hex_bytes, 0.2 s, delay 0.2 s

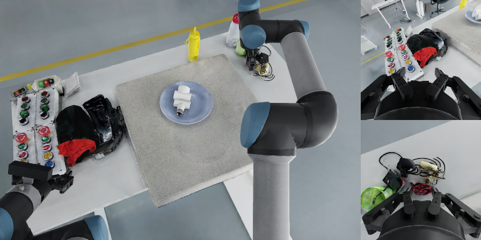R 312 811 808, 24 97 -4, 2 -5 -100, 54. L -383 719 273, -6 70 72, 97 20 -12, 85. Camera 845, 0 85 53, 100 0 0

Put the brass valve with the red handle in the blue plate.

75D83A7B27D87937CED4E800800800800800800014
